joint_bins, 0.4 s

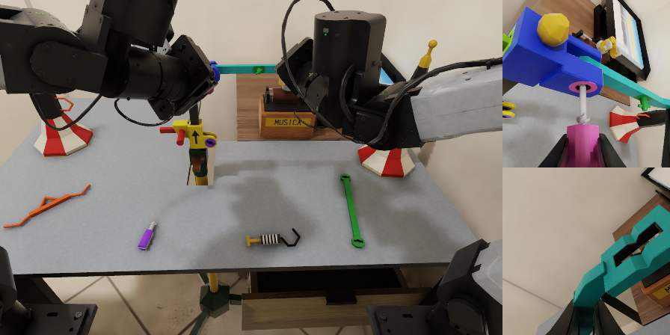R joints 46 73 40 25 37 52, 342 -100 259, 98 15 -12, 2 -68 -73, 12. L joints -52 70 54 -14 -22 -64, 284 49 244, 79 -40 -46, 4 -72 70, 18. Camera -166 -14 465, 75 -2 -66, -1 -100 3

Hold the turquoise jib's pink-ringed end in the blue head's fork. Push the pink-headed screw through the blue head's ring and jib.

128 128 128 127 127 128 0 134 132 130 132 133 132 0
